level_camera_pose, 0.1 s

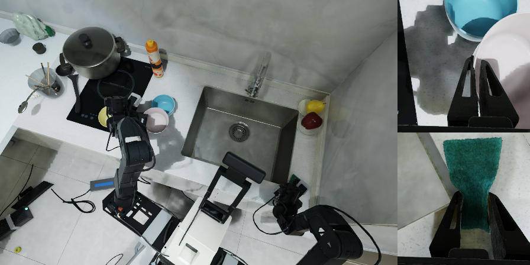R 389 987 126, 51 70 50, 69 2 -73, 25. L -237 896 436, 39 73 56, 88 -10 -47, 4. Camera 1006, 0 93 37, 100 0 0
R597747281551570550569502427025 L441724359539573556588490453004

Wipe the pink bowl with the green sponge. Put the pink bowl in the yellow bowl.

R598747281551570550569502427050 L431724361535574557591487460000
